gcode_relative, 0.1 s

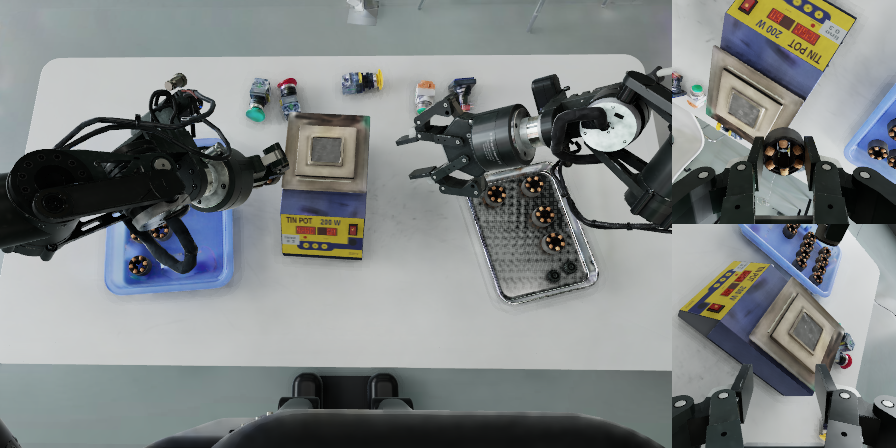R 425 -83 209, 12 72 -68, 74 40 55, 49. L 397 123 205, 39 -25 -88, -33 86 -39, 35. Camera 135 1 859, 28 3 -96, 2 -100 -3

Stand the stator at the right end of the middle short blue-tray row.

T1 G91 G1 X1.9 Y-10.7 Z-7.0 A-3.3 B-1.4 C2.1 S49.1
T2 G91 G1 X-0.9 Y10.0 Z-7.6 A-0.4 B1.7 C3.9 S22.3
